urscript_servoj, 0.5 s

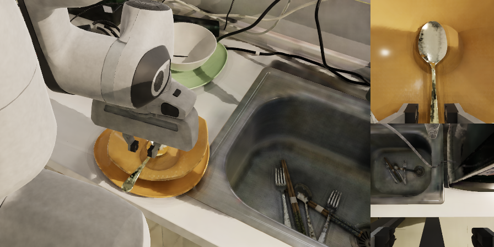R joints -1 -43 -1 -156 0 116 44, 330 -260 354, 5 1 -100, -2 -100 -1, 78. L joints 9 1 5 -163 3 152 47, 303 327 88, -22 -3 -98, 16 -99 0, 26. Camera -117 7 733, 59 32 -74, 49 -87 1
servoj([-0.0153, -0.7549, -0.0159, -2.7213, 0.0018, 2.0220, 0.7766]) # right
rq_move(0) # right
servoj([0.1543, 0.0158, 0.0957, -2.8508, 0.0444, 2.6444, 0.8290]) # left
rq_move(171) # left

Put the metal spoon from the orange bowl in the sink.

servoj([0.1623, 0.1955, 0.0699, -2.7998, -0.0004, 2.7564, 0.8467]) # left
rq_move(164) # left
